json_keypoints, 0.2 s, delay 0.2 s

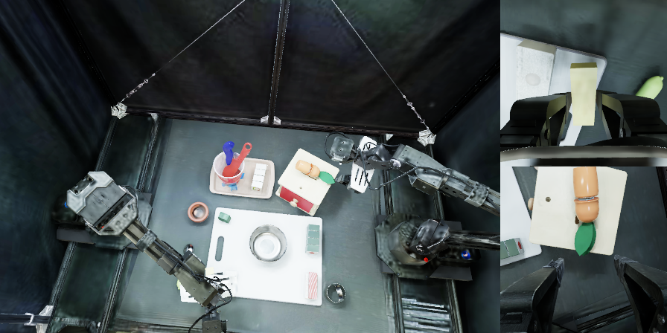R 151 -213 216, 23 38 -90, 96 -26 14, 52. L -171 137 53, 19 9 -98, -25 97 4, 23. Camera -274 25 1056, 44 3 -90, 10 -100 1
{"right": {"points": [123.1, -257.8, 323.2, 116.2, -203.2, 210.7, 185.0, -221.8, 220.4]}, "left": {"points": [-194.5, 126.1, 169.7, -176.6, 157.8, 53.4, -165.7, 115.9, 51.6]}}

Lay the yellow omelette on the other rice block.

{"right": {"points": [123.2, -258.0, 323.1, 115.8, -203.1, 210.6, 185.3, -221.9, 220.3]}, "left": {"points": [-194.8, 109.4, 186.5, -173.0, 129.6, 69.2, -169.9, 98.2, 68.6]}}
